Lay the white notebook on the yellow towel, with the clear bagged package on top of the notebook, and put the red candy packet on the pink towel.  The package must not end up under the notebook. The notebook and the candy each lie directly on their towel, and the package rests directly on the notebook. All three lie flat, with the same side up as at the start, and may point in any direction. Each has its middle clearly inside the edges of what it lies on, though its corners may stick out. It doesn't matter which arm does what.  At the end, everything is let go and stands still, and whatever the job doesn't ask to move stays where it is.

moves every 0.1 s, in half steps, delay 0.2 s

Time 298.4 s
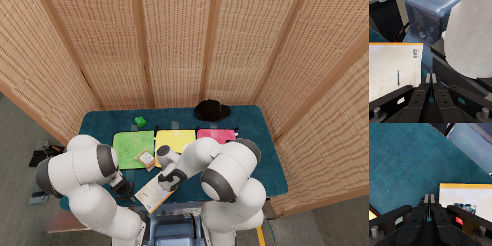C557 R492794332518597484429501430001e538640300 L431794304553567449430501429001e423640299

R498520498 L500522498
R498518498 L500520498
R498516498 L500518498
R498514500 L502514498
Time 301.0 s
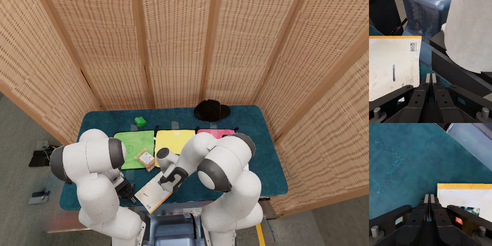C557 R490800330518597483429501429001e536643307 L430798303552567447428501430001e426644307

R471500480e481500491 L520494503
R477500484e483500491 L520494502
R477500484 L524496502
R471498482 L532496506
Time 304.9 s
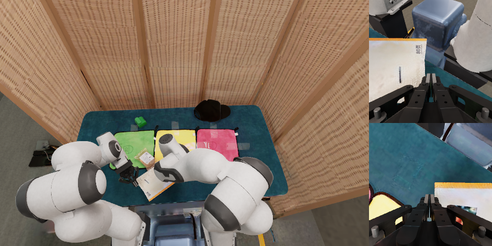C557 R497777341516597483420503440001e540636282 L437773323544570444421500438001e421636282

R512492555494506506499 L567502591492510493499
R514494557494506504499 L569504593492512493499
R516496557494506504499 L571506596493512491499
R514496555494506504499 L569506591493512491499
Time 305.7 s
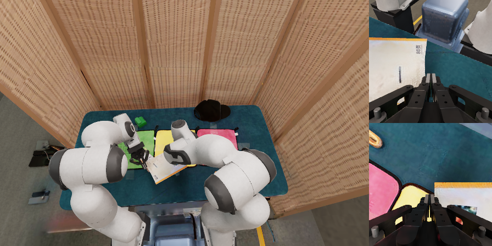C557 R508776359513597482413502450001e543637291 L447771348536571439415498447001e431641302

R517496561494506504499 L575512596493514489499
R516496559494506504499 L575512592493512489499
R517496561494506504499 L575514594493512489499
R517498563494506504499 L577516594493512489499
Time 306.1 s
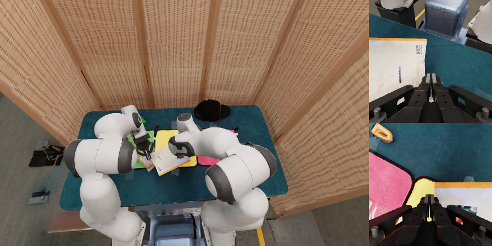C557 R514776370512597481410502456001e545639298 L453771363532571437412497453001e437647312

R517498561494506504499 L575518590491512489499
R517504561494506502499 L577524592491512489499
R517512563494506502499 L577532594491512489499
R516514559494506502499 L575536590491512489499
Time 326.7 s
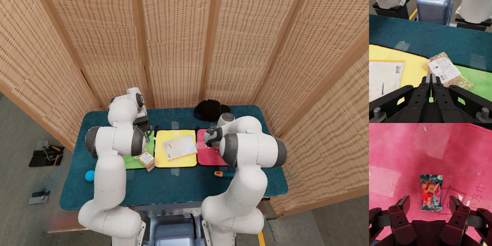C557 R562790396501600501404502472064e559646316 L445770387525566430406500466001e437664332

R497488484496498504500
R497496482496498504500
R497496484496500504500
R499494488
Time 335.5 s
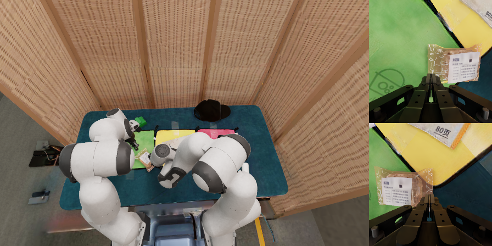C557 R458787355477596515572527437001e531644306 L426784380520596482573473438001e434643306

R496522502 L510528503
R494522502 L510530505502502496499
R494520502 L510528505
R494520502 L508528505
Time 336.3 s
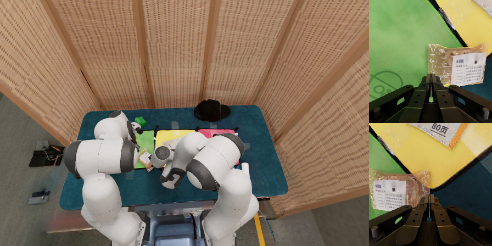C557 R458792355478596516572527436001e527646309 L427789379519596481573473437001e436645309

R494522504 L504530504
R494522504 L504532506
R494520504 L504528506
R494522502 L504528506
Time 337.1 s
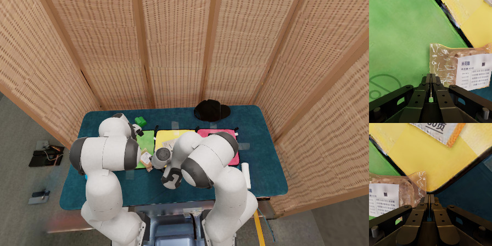C557 R458797355477596515571527435001e523649311 L427794378519596481573473437001e438647312

R494514502 L505522510
R494512502 L505520510
R496512502 L503520512
R496512504 L503522512
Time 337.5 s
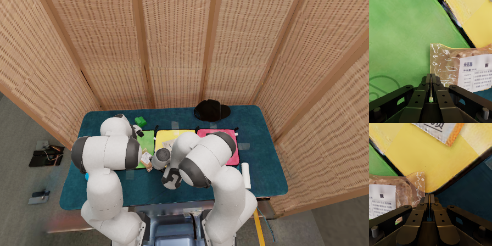C557 R458798355477596515571527436001e521650312 L427796378519596481573473437001e438648314

R496512504 L503522512
R494514502 L505522512
R494514502 L505522512
R494514502 L505522514
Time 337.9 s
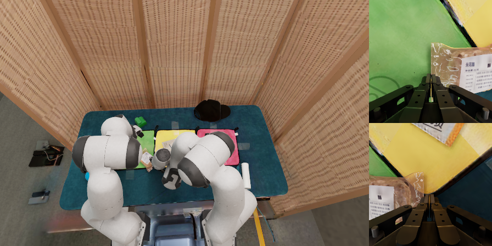C557 R458799355477596515571527436001e520651312 L426797378519596481573473437001e438648314

R494514502 L505522514
R496514502 L505522514
R496516502 L505522514
R496518502 L505522514
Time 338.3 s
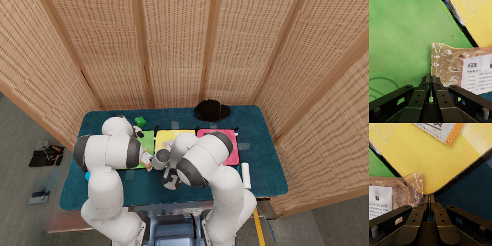C557 R458800355477596516571527436001e520651312 L426798378519596481573473437001e439649315

R500500500 L500500500500500500499
L500500500
hold
hold
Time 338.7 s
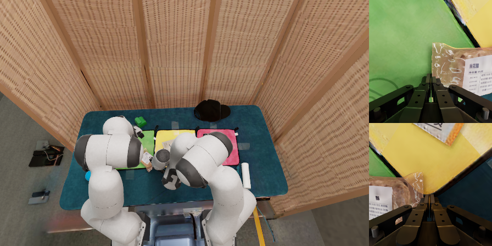C557 R458800355477596516571528436001e519651312 L426798378519596481573473437001e439649316

L504500506
L505502510500502496499
L507504517
L507504517
L507508515
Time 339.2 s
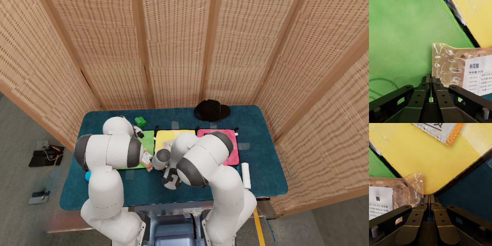C557 R458800355477596515571528435001e520651312 L426798378519596481573474437001e439649316

L507512511
L507516509
L505518508
L505520508
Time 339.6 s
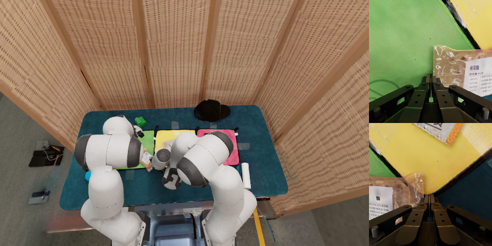C557 R458800355477596515571528435001e520651313 L427798379519597482573474437001e439649316

L505520508
L500500500500500500499
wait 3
R494500506 L508500499500500498499
R487502509 L516502497500500496499
R485502513 L520502496
R481502517 L527502492
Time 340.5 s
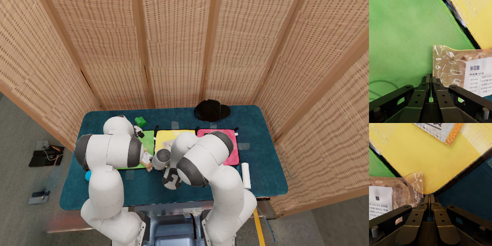C557 R457800355476596515571528435001e520652313 L427798378519596481573474437001e439650316

R481502519 L529502486
R480502521 L531502482
R478502522 L534502480
R478502522 L534502478
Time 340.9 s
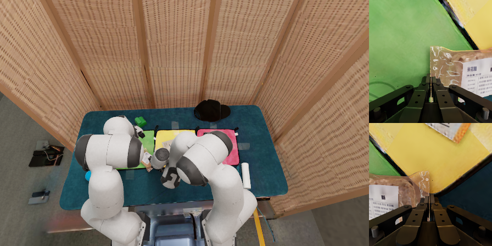C557 R454800357476596515571528435001e520652314 L429798377519596481572473436001e439649315

R478502522 L534502478
R482502521 L532502480
R483502519 L529502484
R483498519 L527498484498500494499
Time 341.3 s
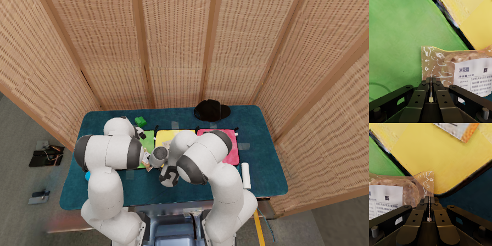C557 R453800358477596515571527435001e520653315 L430798377518597482572475436001e439649314

R483494519 L527494484498500494499
R483488519 L527488484498500494499
R483480519 L527482482498500494499
R483472519 L527474482498500494499
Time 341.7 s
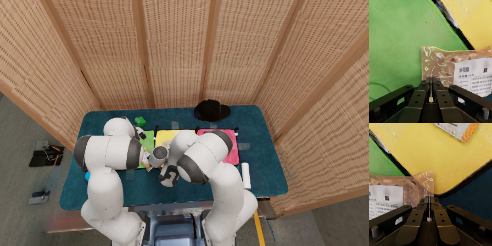C557 R453800358477596514571526435001e520653315 L430798377518597483572475436001e439648313

R483464519 L526470480
R485466519 L524476480496498496499
R487460519 L524476478494498496499
R487456517 L524476476494500496499
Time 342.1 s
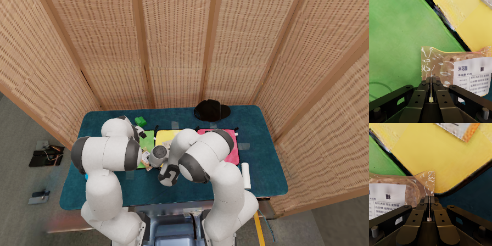C557 R453799358477596514571526435001e522652316 L430795377518597484572476435001e438647312

R487460517 L524480476494500494499
R489458515 L524478474492500493499
R489456515 L524478474492500493499
R489460513 L526482472492500493499
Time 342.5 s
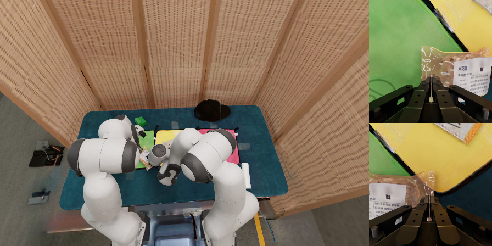C557 R453797359478596514571526435001e524651315 L430792378518597485573477435001e437645309

R491464513 L526486472490500493499
R491468511 L526492470490500493499
R491472509 L528496470490500493499
R491474509 L528496470490500493499
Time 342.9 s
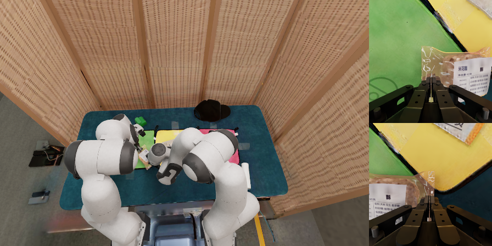C557 R452795359478596514571526435001e525650315 L430791378518597486573477435001e436644308

R491474511 L528496470490500493499
R491474511 L528496470490500493499
R491474511 L528496470490502493499
R499460514 L534482474490502493499
R507446519 L542470477490502493499
R534442531 L569466489490500493499
R559442543506500500499 L592466501490500493499
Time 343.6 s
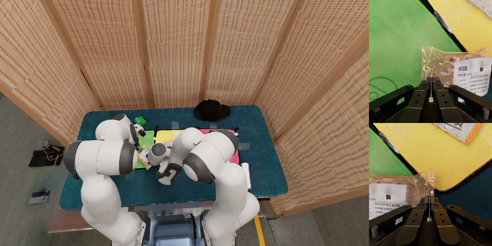C557 R453794359478597513571525435001e527650315 L430790378517597486573478435001e436644307

R569448547506500500499 L604474506490500493499
R579458548506500500499 L614482509488502493499
R581464548 L616490509486502493499
R575468546 L610496506486502493499
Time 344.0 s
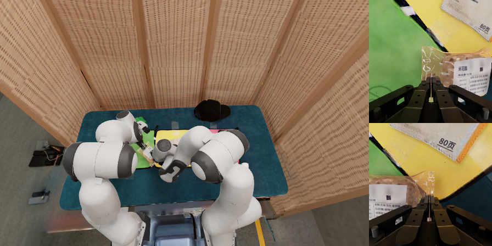C557 R462790364478597513571525435001e534647314 L440785383518598488573479435001e437643305

R575470548 L612504510486502493499
R576474550506500502499 L613508513486502493499
R573474548506500502499 L609510512484500493499
R576476550506500500499 L613512515484500493499
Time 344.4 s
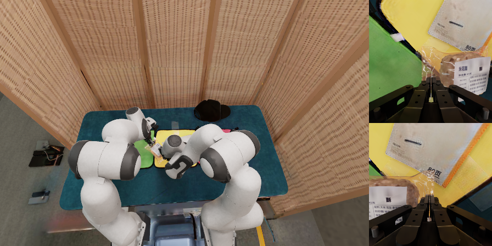C557 R475789369478597513571525435001e542645314 L452783388518598488573479435001e441644306

R578478550506500500499 L615514515486500493499
R573478548506500500499 L611516514486500493499
R577484548 L613522515486500493499
R576490550 L615528515486500493499
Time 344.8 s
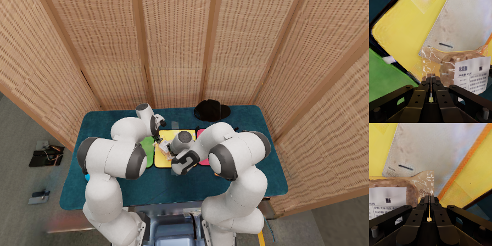C557 R487788374477596513571526435001e549644314 L464782393518598488573479435001e445647309

R571494547 L609530514486500493499
R555508540 L598544509486500493499
R538520531 L584550504484500493499
R522526526 L570554499486500493499
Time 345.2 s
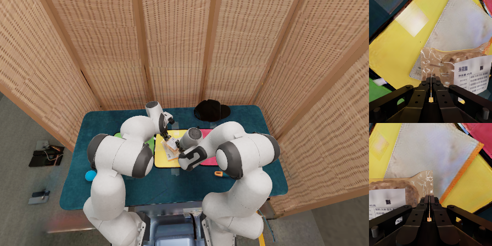C557 R500789380478596515571526434001e555645314 L476784398518598488573479435001e450650313

R510526525 L560550499486498493499
R500520524504498504499 L550542498488498493499
R492518521504498504499 L542536497490498493499
R487516519506496504499 L536534495490498493499
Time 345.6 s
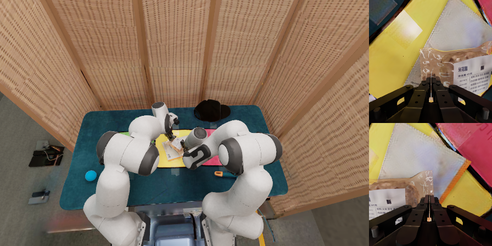C557 R506793381479597514571525434001e557646317 L482790399517597486572477435001e454655317

R483516519506496504499 L533532492490498493499
R483516517506498504499 L531534492490498493499
R483518517504498504499 L533534492493498491499
R483516517 L533532492493498491499
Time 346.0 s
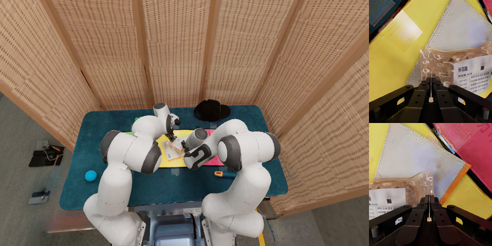C557 R506796382479597514571525434001e557648320 L482792399517597485573477435001e455656318

R483510519e485512519 L533526492495500492499
R483504519506500504499 L533520494495500492499
R482500521506500502499 L533516494495500490499
R483500519506498502499 L533516494495500490499
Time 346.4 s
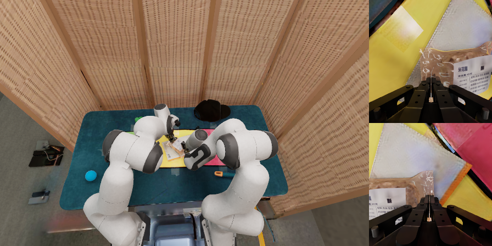C557 R506798381479597514571525434001e556649322 L482795399516597484573477436001e456658319

R485500519506498504499 L533516492495500490499
R485500517504498504499 L533516492495500490499
R485500517504500504499 L531514492495502492499
R485500517504500504499 L531514492495502492499
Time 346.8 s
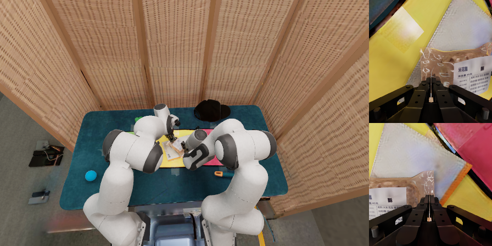C557 R506798382479597514572525435001e555649322 L482795399518597484573476436001e456658320

R485500517504500504499 L531514490494502494499
R487500515504500504499 L527518492494502494499
R489500513504500504499 L525522494494502494499
R500500502504500504499 L512520505494502494499
R513498493504500504499 L501518514494502494499
R521490484 L491504519494502494499
R530482476 L484490525494502494499
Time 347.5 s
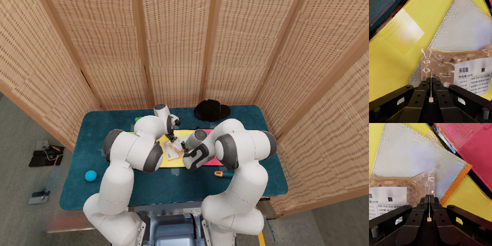C557 R506798382479597514571526435001e556649321 L482795400518597484573476436001e456659321

R532468472 L482470527494502494499
R532454472 L480454525496502494499
R528460478 L485462517496504496499
R526474480502498494499 L487472507496504496499
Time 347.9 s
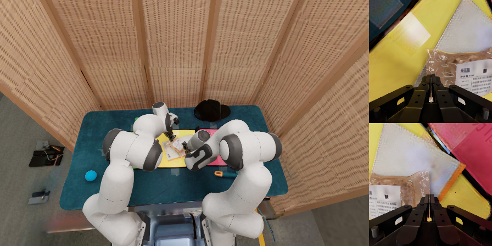C557 R508794380475596515570529435001e560648319 L481794404519597484574475437001e455659322

R522490480501498492499 L488482499496504498499
R516498479499498492499 L488490495496504498499
R513500481498498494499 L488492495496504500499
R513500485498498494499 L488492495496504500499
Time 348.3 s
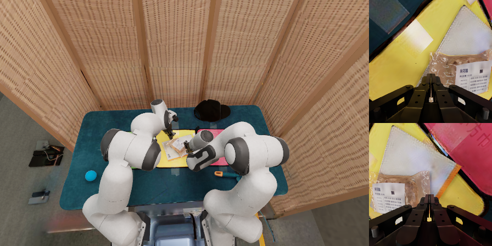C557 R509791380475595517570530435001e562646315 L480791405520597484574474437001e454658321

R513500487 L490492497
R511500493 L492492499
R508498497 L496494502
hold
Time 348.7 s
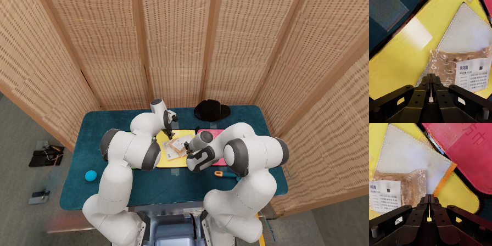C557 R511791378477596516571528436001e561645314 L479790404520596482573473437001e454658321

hold
hold
hold
hold
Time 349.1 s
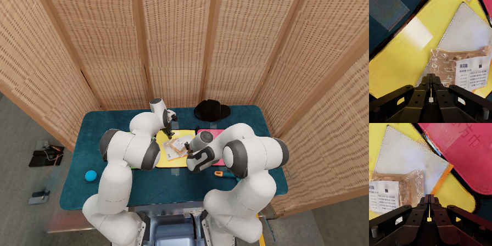C557 R511791377477596516571528436001e560644313 L479790405520596482572473436001e453658321

hold
hold
R496502500
R496502500
R496502500
R496502500
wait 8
R506474498500500500540 L494476506500500500540
R513448493498500498540 L487450509502500502540
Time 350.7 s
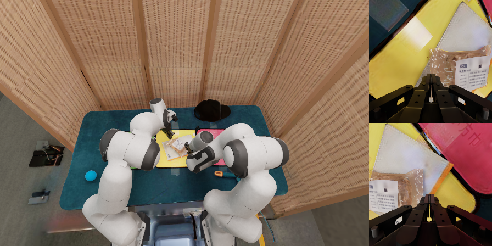C557 R511791377477596516571527436001e562644312 L479790404520596482572473436001e453658321

R542414481493502489540 L464414503507500509540
R575392470488502479540e568460349 L442382494513498515540
R610382454484502469540e595472325 L422366472517498517540
R606404454484502469540e584478348 L439396461511496511540
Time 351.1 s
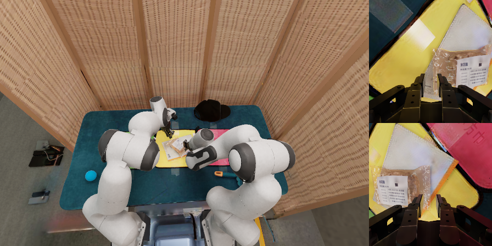C557 R510783377475596514571528435036e567642305 L474781408514598486572480434034e451654317

R628390448483502465540e609494332 L432404443513496511540
R613404458488504469536e599500357 L454442446508496507539
R623396459488506471527e611514354 L444442444511496511531
R627392459488508471518e613526358 L436436443515498511522
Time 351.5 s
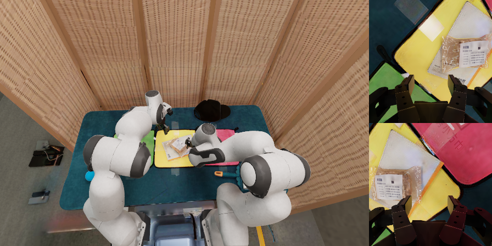C557 R518775373485599507575516436067e574640293 L465768405508599491574488433063e445647308

R607408462490508477509 L436436447517498511514
R581430462491506483500 L444436448516498507505
R547464465493504489500 L467456457512496501500
R526490472495504492500 L484476469508496499500
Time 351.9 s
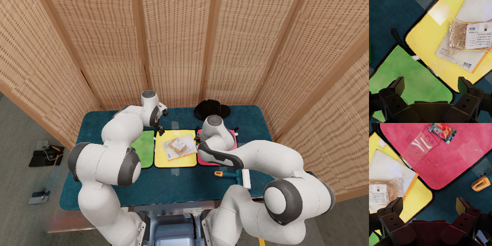C557 R535760370496600502575505434085e586642277 L456760400499600496574498433085e439641300

R514506479497502492500 L498492478506498496500
R511512481497502490500 L503500484506498498500
R511514483497502490500 L503502488506498498500
R511514483497504490500 L503502490506498498500
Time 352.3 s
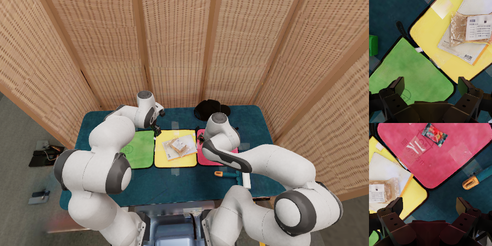C557 R536756369496600502575504434085e591645272 L454757397499600498574499433085e435639294

R509514487496504494500 L501498492
R507512490 L498496494
R504508494 L498496496
R504504498
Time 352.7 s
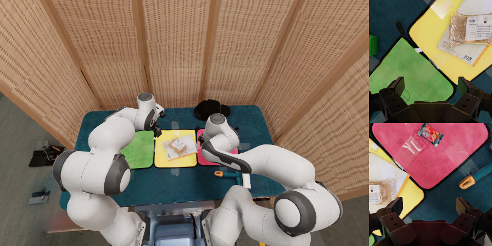C557 R537758366499600500574500433085e590644272 L454757396499600500575501434085e434638293

hold
hold
hold
hold
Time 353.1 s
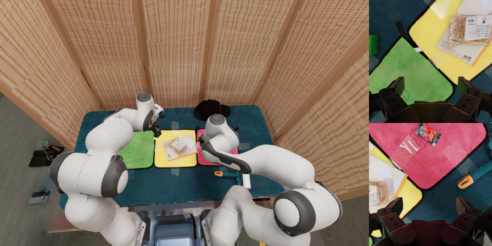C557 R538758366500600500574500433085e590644272 L454757396500600501575500434085e433638292

L500502504
L500502504
L500502504
L500502504
L500502504
L500502504
L500502504
L500502504
L500500504
L500500504
L500498504
hold
